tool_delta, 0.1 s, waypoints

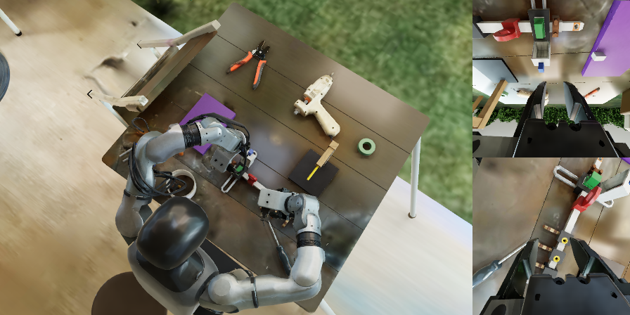R 96 1175 219, -42 89 20, 25 -10 96, 50. L 8 1119 387, 21 94 28, -77 -1 63, 27. Camera 1237, -1 96 29, 100 1 0

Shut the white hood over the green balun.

R492504495494507510500 L502486509497499493499
